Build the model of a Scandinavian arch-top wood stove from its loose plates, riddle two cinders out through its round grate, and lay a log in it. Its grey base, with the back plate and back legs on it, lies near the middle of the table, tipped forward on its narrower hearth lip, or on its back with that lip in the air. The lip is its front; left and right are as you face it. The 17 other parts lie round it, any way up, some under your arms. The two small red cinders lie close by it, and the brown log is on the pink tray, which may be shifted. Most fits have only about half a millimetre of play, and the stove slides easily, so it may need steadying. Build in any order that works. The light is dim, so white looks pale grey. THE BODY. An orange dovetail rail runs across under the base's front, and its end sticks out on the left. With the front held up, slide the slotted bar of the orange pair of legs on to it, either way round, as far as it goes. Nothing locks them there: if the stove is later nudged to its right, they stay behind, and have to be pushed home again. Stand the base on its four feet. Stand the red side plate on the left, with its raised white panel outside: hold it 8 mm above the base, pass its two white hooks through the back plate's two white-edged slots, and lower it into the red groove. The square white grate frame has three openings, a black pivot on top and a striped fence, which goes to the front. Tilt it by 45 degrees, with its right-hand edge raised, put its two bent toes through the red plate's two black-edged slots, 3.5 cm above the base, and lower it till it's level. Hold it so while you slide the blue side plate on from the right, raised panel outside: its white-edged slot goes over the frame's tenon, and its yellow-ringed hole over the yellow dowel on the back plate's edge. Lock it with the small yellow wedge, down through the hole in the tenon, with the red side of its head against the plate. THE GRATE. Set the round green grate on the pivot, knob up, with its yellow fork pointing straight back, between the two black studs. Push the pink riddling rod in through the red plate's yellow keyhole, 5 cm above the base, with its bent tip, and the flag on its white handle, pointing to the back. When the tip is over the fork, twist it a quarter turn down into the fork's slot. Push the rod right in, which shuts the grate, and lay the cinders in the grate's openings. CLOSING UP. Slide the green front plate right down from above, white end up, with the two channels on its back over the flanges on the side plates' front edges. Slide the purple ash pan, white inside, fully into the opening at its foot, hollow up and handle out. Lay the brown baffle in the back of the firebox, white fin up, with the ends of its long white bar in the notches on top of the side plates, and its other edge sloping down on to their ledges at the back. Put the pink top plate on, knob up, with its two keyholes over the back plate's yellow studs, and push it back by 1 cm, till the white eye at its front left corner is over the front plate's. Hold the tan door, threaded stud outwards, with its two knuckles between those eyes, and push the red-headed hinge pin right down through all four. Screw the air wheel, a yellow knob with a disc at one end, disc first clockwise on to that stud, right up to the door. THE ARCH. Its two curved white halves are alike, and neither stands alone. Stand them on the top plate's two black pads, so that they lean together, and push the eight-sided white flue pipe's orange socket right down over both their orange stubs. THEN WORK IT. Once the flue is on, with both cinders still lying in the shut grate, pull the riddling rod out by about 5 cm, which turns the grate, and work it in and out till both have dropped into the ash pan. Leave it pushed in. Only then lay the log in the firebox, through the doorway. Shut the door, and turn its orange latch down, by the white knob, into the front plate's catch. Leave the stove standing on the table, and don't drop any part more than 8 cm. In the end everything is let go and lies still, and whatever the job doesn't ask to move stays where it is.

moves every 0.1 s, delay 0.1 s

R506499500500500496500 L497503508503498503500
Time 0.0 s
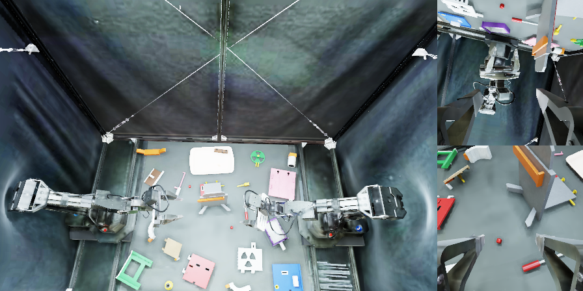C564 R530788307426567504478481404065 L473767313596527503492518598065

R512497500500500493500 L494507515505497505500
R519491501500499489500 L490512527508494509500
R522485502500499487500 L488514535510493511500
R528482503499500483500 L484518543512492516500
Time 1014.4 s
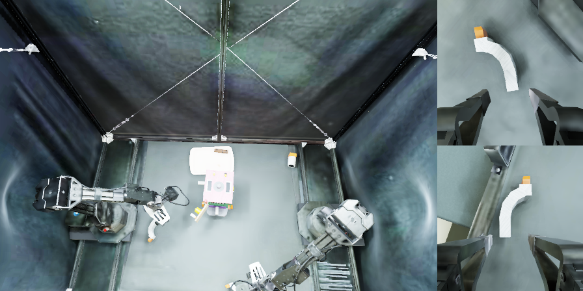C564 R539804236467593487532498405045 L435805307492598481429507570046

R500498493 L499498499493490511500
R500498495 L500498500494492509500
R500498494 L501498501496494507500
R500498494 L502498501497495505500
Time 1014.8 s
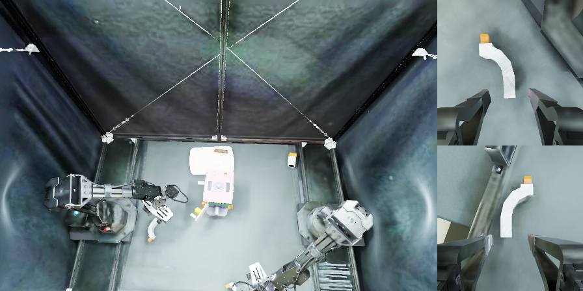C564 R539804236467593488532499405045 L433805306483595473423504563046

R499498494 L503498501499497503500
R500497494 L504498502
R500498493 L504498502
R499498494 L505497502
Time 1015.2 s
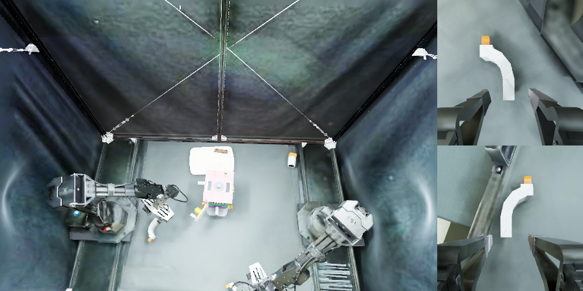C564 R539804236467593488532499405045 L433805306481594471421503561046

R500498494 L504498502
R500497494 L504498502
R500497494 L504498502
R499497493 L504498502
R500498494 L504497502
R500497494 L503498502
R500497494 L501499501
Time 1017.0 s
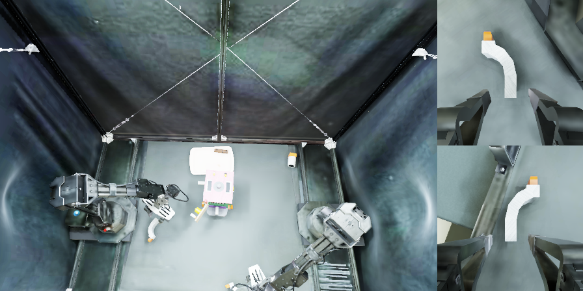C564 R538807234467593487533498406045 L433807306481594471420502560046

R492510501 L492512494
R492513502 L492513493
R492512502 L492512493
R493508503 L493509494
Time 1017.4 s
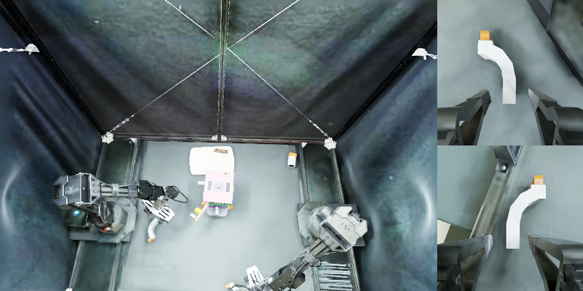C564 R537811233467593486533498406045 L433810305481594471419502559046

R494503503 L493508494
R495501503 L492509494
R496500504 L493508494
R497500503 L494506495
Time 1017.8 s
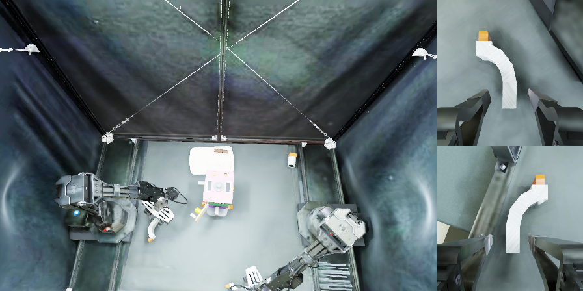C564 R536812233467593486533498406045 L432812304481594471419502559046

R498500501 L493504495
R498500501 L496502496
R498500502 L498501497500501500500
R498499502 L498500498
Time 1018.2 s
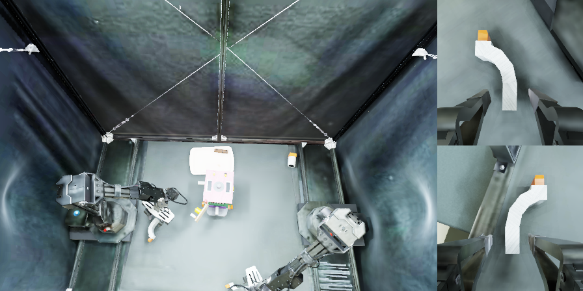C564 R536812233467593487532498405045 L432813304481594471419502559046

R498499502 L498500498
R498499502 L498500497
R498499502 L498500497
R498500502 L498500497
R498500502 L498500497
L498500497
L498500497
L498500497
L498500498
L497500499
L498500499
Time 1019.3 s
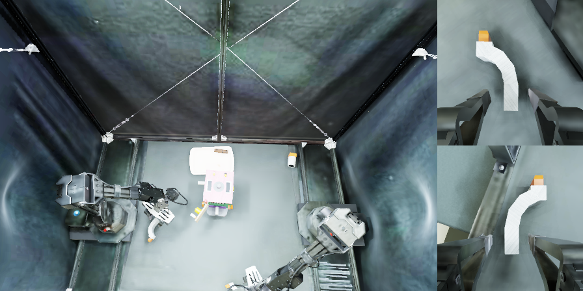C564 R536812234467593487532498405045 L432813304481594471420502560046

L497501499
L497501499
L498500499
R500500500500500500460 L498500499499500501460
R500500500500500500460 L498501499499500501460
R500499500500500500469 L498501499500500500468
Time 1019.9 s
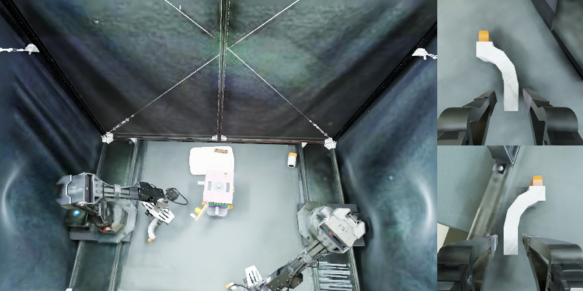C564 R536812234466593487532498405015 L432813304481594471420503560016

R500500500500500500485 L498501500500500501485
R501500499500500500485 L498500499500501501485
R501500499500500500485 L498500499500501501485
L498500499
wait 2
L498501500
L498501499
hold
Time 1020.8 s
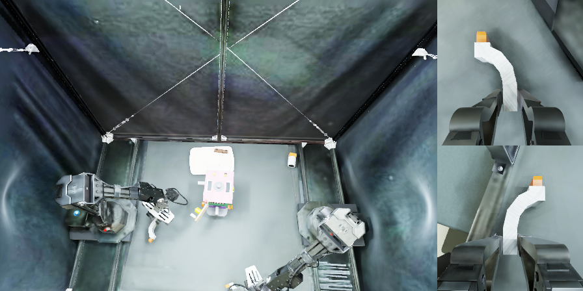C564 R535812234466593487532498405016 L432813304481594471420503560016

hold
hold
hold
L498501499
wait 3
R500493500 L499493500
R500487500 L499486500
R497476507499502502490 L500470500
R493465512496505504490 L504458501
R486457529494512508490 L510444500
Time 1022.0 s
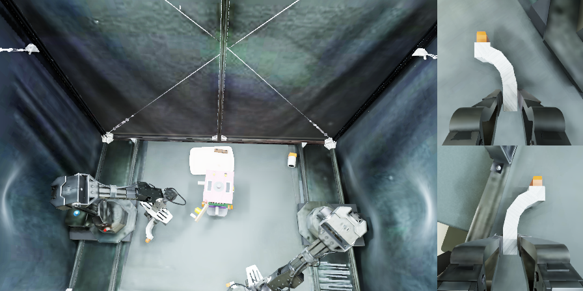C564 R535807235466593487530498405015 L430805303479593471420501560016

R482456545493518511490 L514434498
R480456555492521512490 L522447494500492498490
R479455556492520513490 L528463491500484498490
R480455555492520513490 L533479488500478497490
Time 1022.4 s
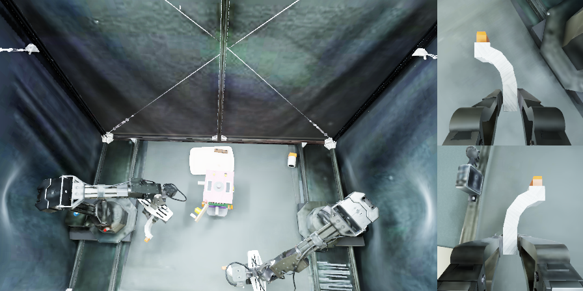C564 R528791252451586489507491401015 L435788301481593469415500553016

R481456554492520512490 L535485486500476497490
R482457554492520512490 L539491485500475498490
R481457555493521512490 L543493484500474497490
R481457555493521512490 L545495483500474497490
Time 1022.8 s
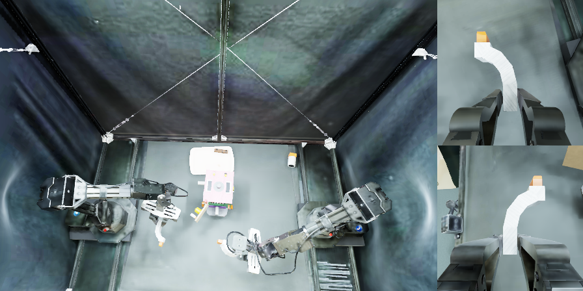C564 R520776271437578496483481403015 L447785294491594466403500524016

R481457555493521512490 L545495482500474497490
R480455554492521513490 L546495483500475497490
R479453554492521514490 L546495482500475496490
R481457547494517512490 L547495483500474496490
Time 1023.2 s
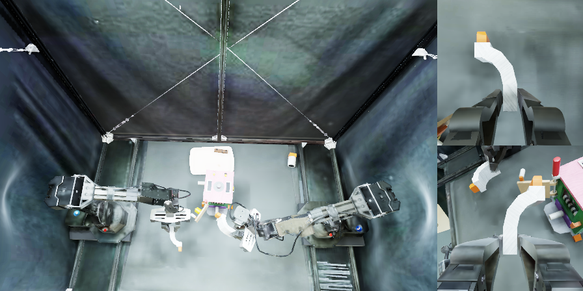C564 R514764288429570505464470412015 L459786288501594466400500495016

R483462541495515511490 L547494482500474496490
R486469531496511509490 L546494483499474497490
R488473526497510507490 L546494483500475497490
R491478520498507506490 L546494484500475496490
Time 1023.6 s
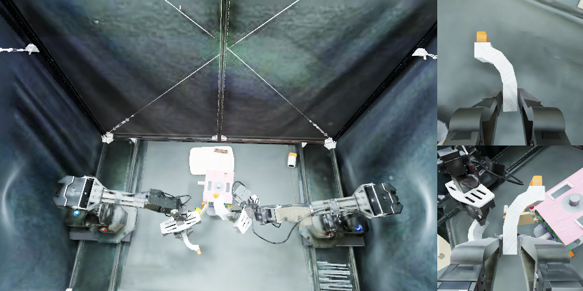C564 R509753302424563515452460422015 L473786281512594469407500463016

R493483516499505505490 L546494484500475496490
R495488511499503503490 L543497485500475496490
R496491505 L539500487500475496490
R497493502 L536507487501478496490
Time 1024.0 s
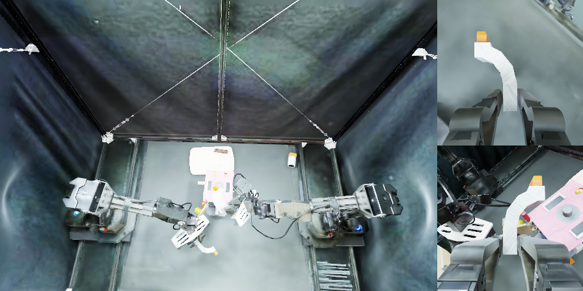C564 R508749307422560518449457426015 L487787274522594475424500435016

R498495502 L534512489501480496490
R498496501 L528519491500488497490
R498495501 L524523493499496497490
R498495502 L518523498499499496490
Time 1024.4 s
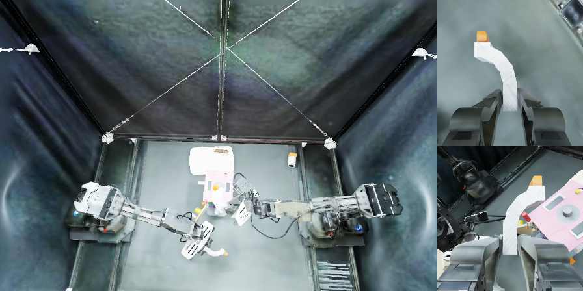C564 R507748307422560518449456426015 L497797270526595481439501421016

R498495502 L513522500499499496490
R497496502 L508518501
R497495501 L505515501
R498496502 L504506501
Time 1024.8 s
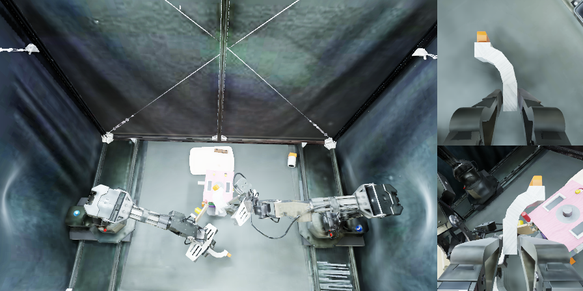C564 R507748307422560518449456426015 L499805269528594481440502420016

R498496502 L503500501
R498497501 L503497501
R498495501 L503496501
R498495502 L503496502
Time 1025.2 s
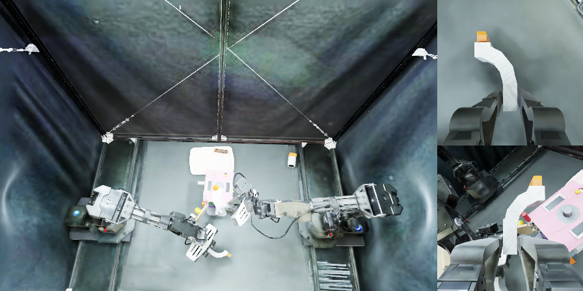C564 R507748307422560518449456426015 L499807269528594481440502420016

R498496502 L503496502
R498496502 L504495501
R498496502 L503495501
R498496501 L503496502
R498495501 L504495501
R498496502 L503496502
R498496502 L503495502
R498496501 L504495501
R498496502 L504495501
R498496502 L504495501
R498496502 L503495502
R498496502 L504495501
R497495502 L503495502
R497496502 L503495502
R498495502 L504495501
R498496501 L504495501
R498496502 L504499501
R498496502 L504504501
R498496502 L503507502
R498496502 L503506502
R498496502 L503504502
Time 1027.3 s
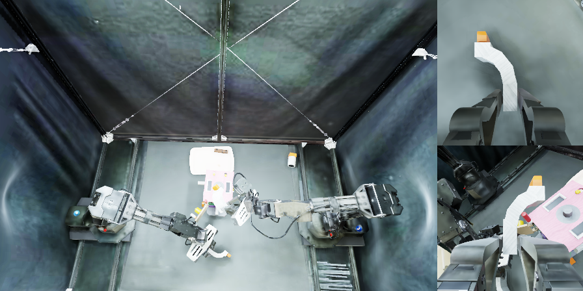C564 R507748307422560518449456426015 L499810269529594481440502420016

R498496502 L503503502
R498496502 L504503501
R497496502 L504504502
R498497502 L503502502
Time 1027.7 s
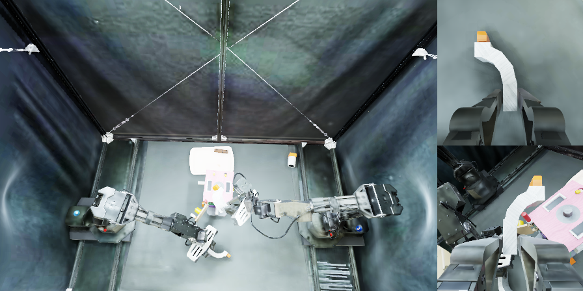C564 R507748307422560518449456426015 L499812269529594481440502420016

R498496502 L503499502
R497496502 L503499502
R498496502 L502499502
R498496501 L502499502
R498496502 L502499502
R498497502 L502499502
R497496502 L502499502
R498496502 L502499502
R498496502 L502499502
R497496501 L502499502
R498496502 L502499502
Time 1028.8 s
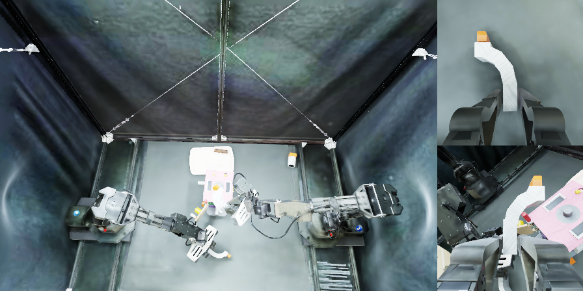C564 R507748307422560518449456426015 L500813269529594481440503420016

R498496502 L501499502
R498496502 L501498502
R498497502
R498496502
R498496501
R498496502 L501499501
R498496502
R498496502
R498497501 L501499501
R498496502 L501499501
R498496502 L501499501500500500524
R498496502 L501499502500500500524
R498497502 L500499501500500500518
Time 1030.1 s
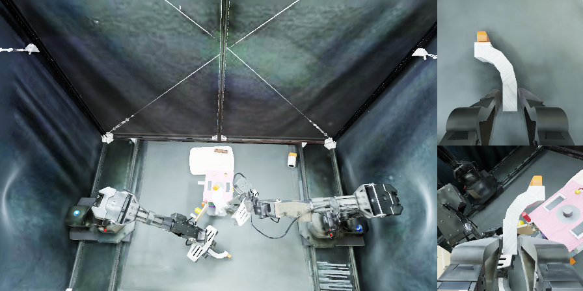C564 R507748307422560518449456426015 L500813269530594481439503420027

R498496502
R498497502
R498496502 L501499502
R498497502 L501499502
R498497501
R498497501 L501499502
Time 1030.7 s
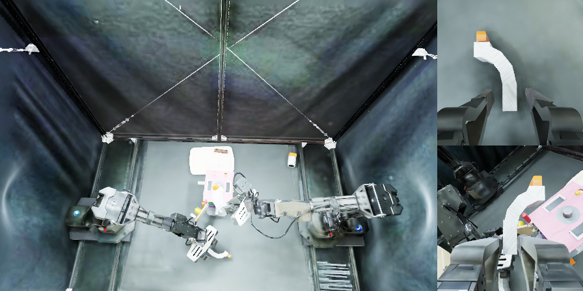C564 R507748307422560518449456426015 L500813269529594481439503421038

R499498501
L501498501
hold
L501499501
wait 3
L501498501
hold
L501499501
hold
L501499501
hold
L499493501
L497488503
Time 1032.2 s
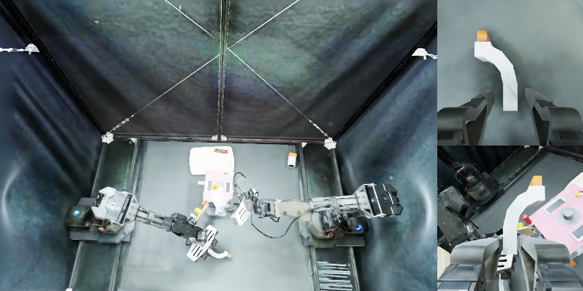C564 R507747307422560518450456426015 L500813269529594481439503420038

L496478504500500500527
L495470506500499499527
L496450505500499499515
L498431503
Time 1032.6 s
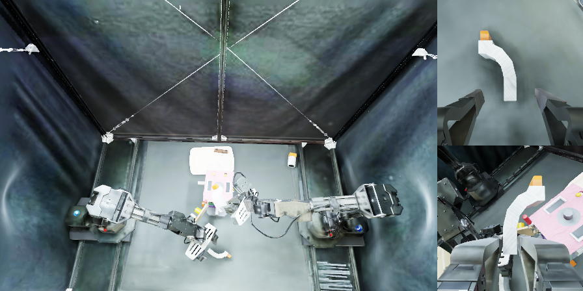C564 R507747307422559518450456426015 L497805271528594481439502421063

L501418501
L504412500
L504410500
L503411501
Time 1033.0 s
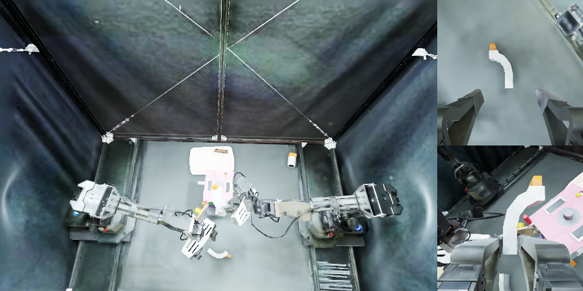C564 R507747307422559518450456426015 L497781271527594481439501421064

L502411501
L502410501
L501415505
L501421511
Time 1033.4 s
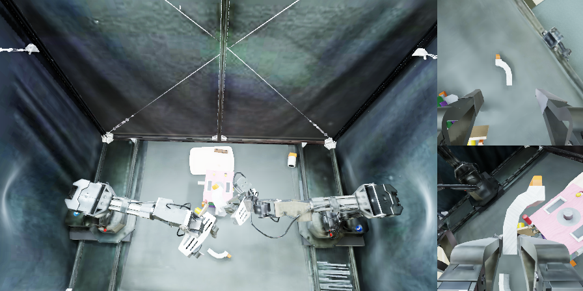C564 R507747307422559518450456426015 L497748271528594480438502421064

L501442518504502495500
L501460523508506491500
L502474523511511486500
L501478525513513483500
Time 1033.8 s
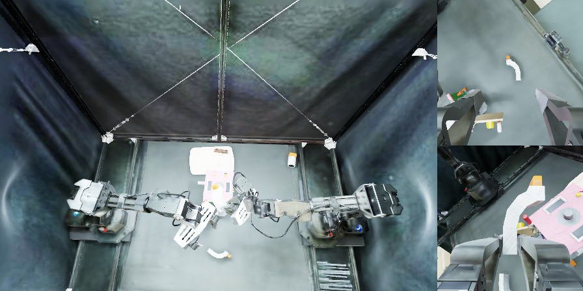C564 R507747307422560518450456426015 L497735277532593484434510425064

L500483528515514482500
L500489530515514482500
L500493533515515482500
L501495535515515482500
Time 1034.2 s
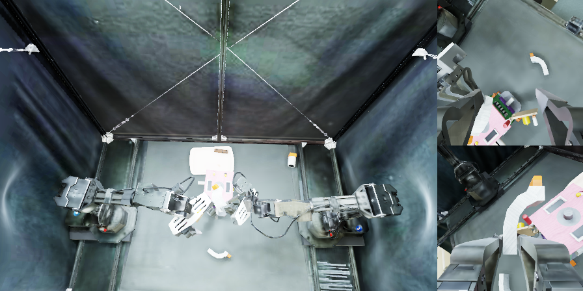C564 R507747307422560518450456426015 L497731288552585493426540446064

L501496535516514482500
L501497535516514482500
L501498532515514483500
L501500530515515483500
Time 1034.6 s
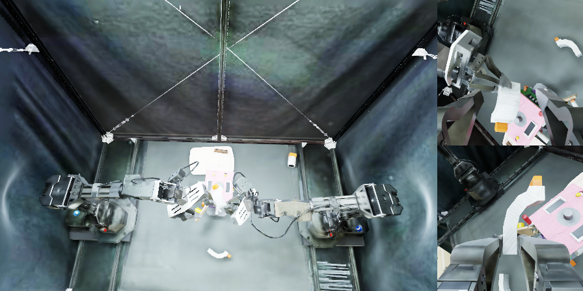C564 R507747308422560518450456426015 L497731301568574497429564470064

L502502526515515483500
L502503523515514482500
L502510521510510487500
L501514522506506491500
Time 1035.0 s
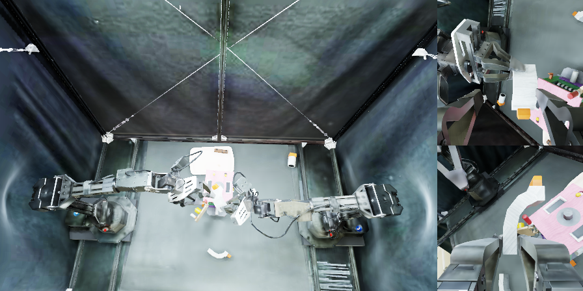C564 R507747308422560518450456426015 L497733309579562496438578493064

L502521518503503495500
L502524513
L502522505
L502518502
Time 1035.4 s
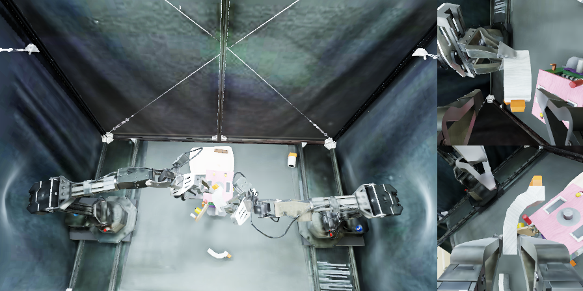C564 R507747308422560518450456426015 L497741315582557495443582499064

L502510501
L502504501
L502500501
L502500501
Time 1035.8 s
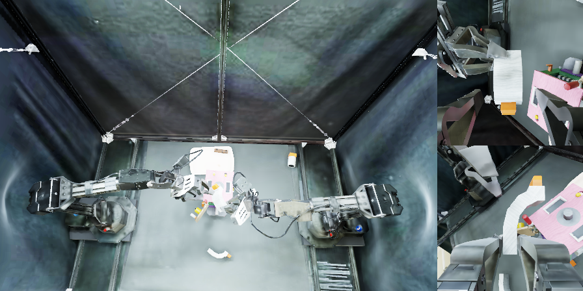C564 R507747308422560518450456426015 L497744315582557495443582498064

L502499501
L502499501
L502499501
L502499502
L502499502
L502499501
L502499501
L502499501
L502499501
L511501499
L520503498500501498500
L519502498
L517499496
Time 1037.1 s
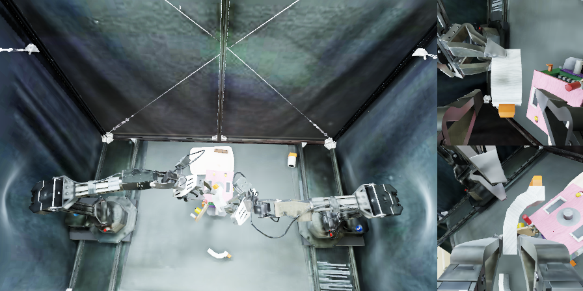C564 R507747308422560518450456426015 L500747316582557495443582497064

L517500496
L517501496
L517501496
L513498496
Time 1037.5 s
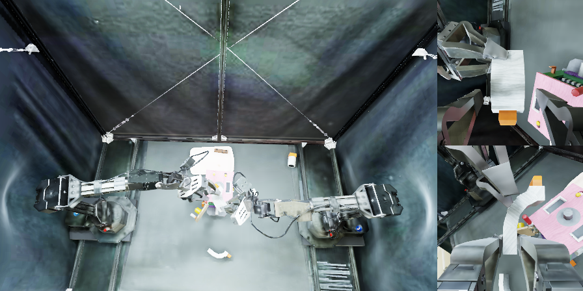C564 R507747308422560518450456426015 L503749316582557495443582497064

L512498496
L512497496
L513498496
L511497496
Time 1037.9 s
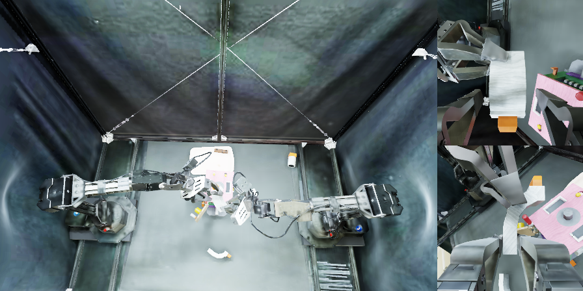C564 R507747308422560518450456426015 L505750316582557495443582497064

L508496496
L507495496
L505497497
L504500499501501499500
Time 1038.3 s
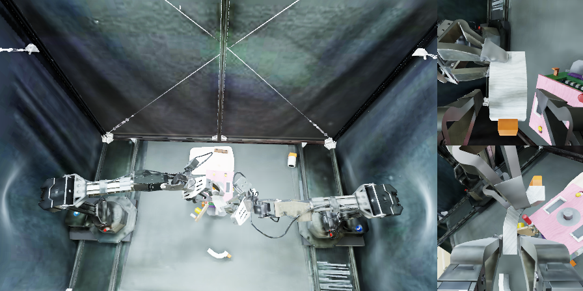C564 R507747308422560518450456426015 L506751316582557495443582497064

L503499499
L503500499
L503500499
L503500499
L503500499
L503500498
L503500498
L503500498
L503500499
L503500499
L503501499
L503500499
L503500498
L503500499
L503500499
L503500499
L503500499
L503500498
L503500498
L503500499
L503501499
L503500499
L503500498
L503500498
L503500499
L503500499
L503500499
L503501499
L503500498
L503500498
L503500499
L504500498
L505500497
L505500497
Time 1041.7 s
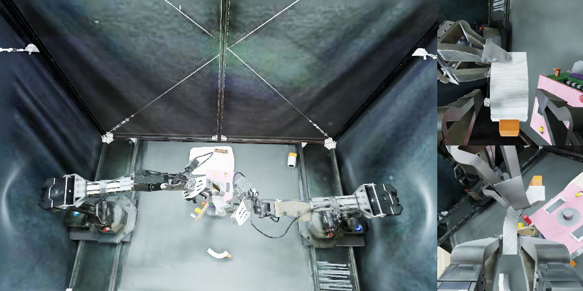C564 R507747308422560518450456426015 L507751316582557495443582497064

L505499497
L504498498
L502498498
L502498498
L502497499
L502498499
L502498498
L502498498
L502498498
